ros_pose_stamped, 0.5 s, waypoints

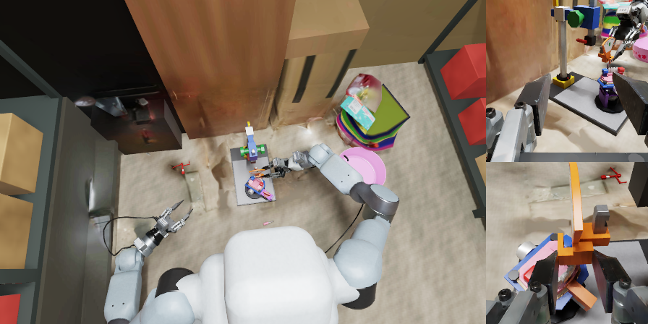R 457 -69 164, -2 85 -53, 100 2 -1, 28. L 315 263 285, 66 -74 -11, -74 -67 0, 53. Camera 51 38 1493, 34 -2 -94, -11 -99 -1
right_pose: {position: {x: 0.4568, y: -0.0693, z: 0.1639}, orientation: {x: -0.613, y: -0.623, z: -0.336, w: 0.350}}
right_gripper: {position: 0.0284}
left_pose: {position: {x: 0.3149, y: 0.2633, z: 0.2853}, orientation: {x: 0.679, y: -0.304, z: 0.610, w: 0.272}}
left_gripper: {position: 0.0533}

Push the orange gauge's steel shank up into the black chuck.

right_pose: {position: {x: 0.4782, y: -0.0651, z: 0.1583}, orientation: {x: -0.614, y: -0.622, z: -0.339, w: 0.348}}
right_gripper: {position: 0.0142}
left_pose: {position: {x: 0.3147, y: 0.2633, z: 0.2854}, orientation: {x: 0.679, y: -0.306, z: 0.609, w: 0.273}}
left_gripper: {position: 0.0545}
